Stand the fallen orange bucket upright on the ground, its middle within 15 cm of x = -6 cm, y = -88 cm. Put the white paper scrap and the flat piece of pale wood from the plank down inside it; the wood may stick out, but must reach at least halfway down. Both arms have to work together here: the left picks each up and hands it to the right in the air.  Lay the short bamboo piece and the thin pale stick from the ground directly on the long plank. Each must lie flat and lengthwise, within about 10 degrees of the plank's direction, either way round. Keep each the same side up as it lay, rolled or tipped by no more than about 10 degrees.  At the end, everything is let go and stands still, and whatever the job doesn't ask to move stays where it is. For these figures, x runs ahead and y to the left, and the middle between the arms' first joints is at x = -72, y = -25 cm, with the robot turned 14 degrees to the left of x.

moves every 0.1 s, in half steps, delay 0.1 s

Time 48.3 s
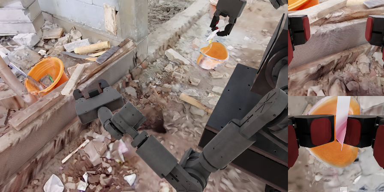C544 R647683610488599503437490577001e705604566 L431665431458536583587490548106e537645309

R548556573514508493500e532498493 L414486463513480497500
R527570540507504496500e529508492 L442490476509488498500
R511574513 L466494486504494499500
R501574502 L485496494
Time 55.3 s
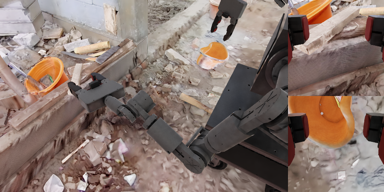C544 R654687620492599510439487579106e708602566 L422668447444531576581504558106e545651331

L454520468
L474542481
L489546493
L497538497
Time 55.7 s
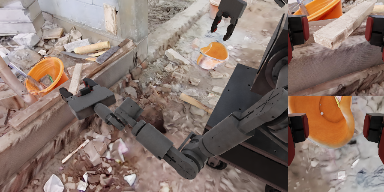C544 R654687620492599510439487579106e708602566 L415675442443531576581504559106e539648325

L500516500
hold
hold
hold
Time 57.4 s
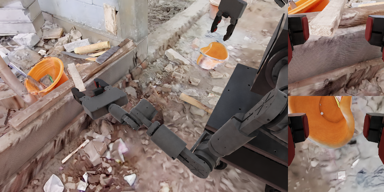C544 R654687620492599510439487579106e708602566 L429676448443529577581505559106e552655330

L520502509
L519502507
L519502507
L511500505
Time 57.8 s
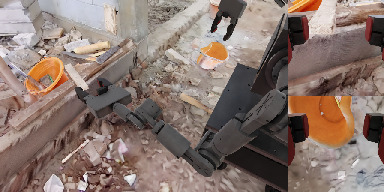C544 R654687620492599510439487579106e708602566 L433677449443530576581505559106e556657332

L504500501
hold
hold
hold
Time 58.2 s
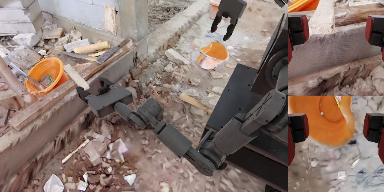C544 R654687620492599510439487579106e708602566 L434676450443530577581505559106e556656333

L488494499497500497500
L473488500495498495500
L455480508491494494500
L439474516491492494500
L444484534495496497500
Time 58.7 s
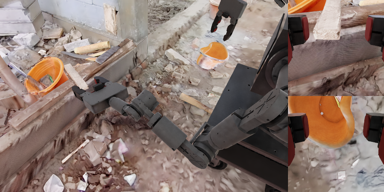C544 R654687620492599510439487579106e708602566 L425673452442537573579504561106e549652339

L454496546e451460525
L465502541e462470513
L475502529
L486496515
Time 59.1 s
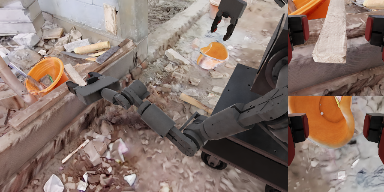C544 R654687620492599510439487579106e708602566 L418674459442538572579504561106e542646344

L497498503
hold
hold
L500500500502500500479
L500498500502500500479
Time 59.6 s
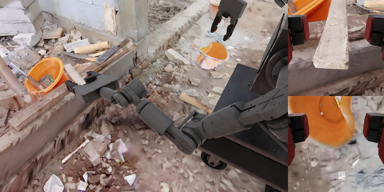C544 R654687620492599510439487579106e708602566 L417674460442537572579504561083e540644345

L500500500500500500479
L500500500500500500482
L500502500500500500485
L500502500500500500477
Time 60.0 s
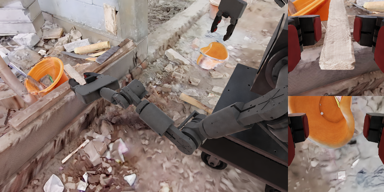C544 R654687620492599510439487579106e708602566 L417674460442537572579504561045e540644345

L500500500500500500485
L500500500500500500476
L500502500500500500473
L500502500500500500484e494500490
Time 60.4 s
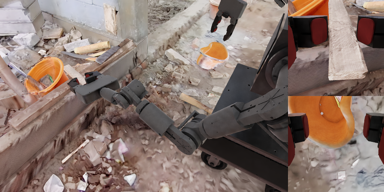C544 R654687620492599510439487579106e708602566 L417674460442537572579504561015e540645345

L500500500500500502494e494500490
L498500500500500502494
L500500500500500500494
hold
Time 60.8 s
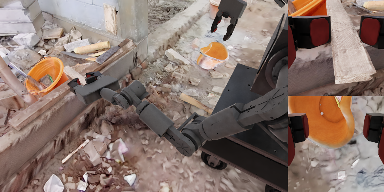C544 R654687620492599510439487579106e708602566 L417675460442537572579504561014e540645343

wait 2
L508492494
L517484488
L534472471497504503494
L547464458494506507494
